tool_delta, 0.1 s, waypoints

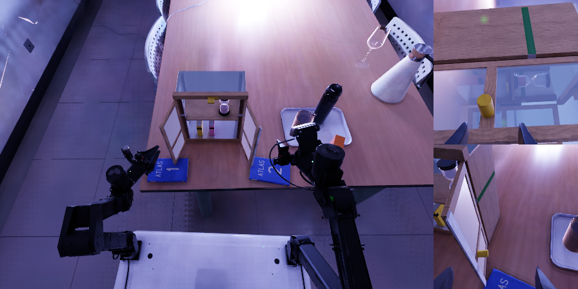R 212 634 383, -25 40 88, 97 7 24, 61. L -252 808 450, 57 3 82, 10 -99 -4, 38. Camera 962, -2 86 51, 100 2 0

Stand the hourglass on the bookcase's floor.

R522477516489502509501 L501507490505498513501
